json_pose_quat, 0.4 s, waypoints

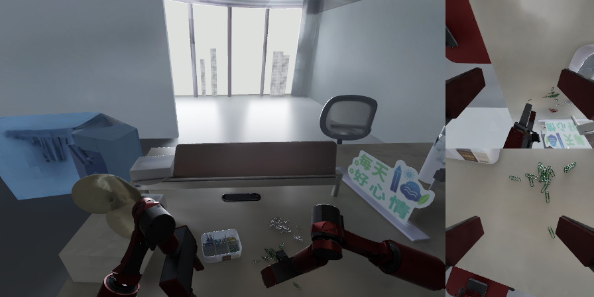R 499 -176 83, 40 16 -90, 34 -94 -1, 92. L 448 72 127, 0 -34 -94, 100 1 0, 92. Base. Head 0 26. Camera 83 -5 734, 89 0 -45, -1 -100 -1
{"right": {"position": [0.499, -0.176, 0.083], "rotation": [0.044, -0.961, -0.167, -0.214], "gripper": 0.092}, "left": {"position": [0.448, 0.072, 0.127], "rotation": [0.122, 0.694, 0.699, -0.123], "gripper": 0.092}, "base": [0.000, 0.000, 0.000], "head": [0.000, 0.459]}

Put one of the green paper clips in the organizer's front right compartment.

{"right": {"position": [0.499, -0.176, 0.082], "rotation": [0.046, -0.961, -0.169, -0.216]}, "left": {"position": [0.447, 0.071, 0.126], "rotation": [0.121, 0.692, 0.701, -0.122]}, "base": [0.020, 0.002, 0.000]}
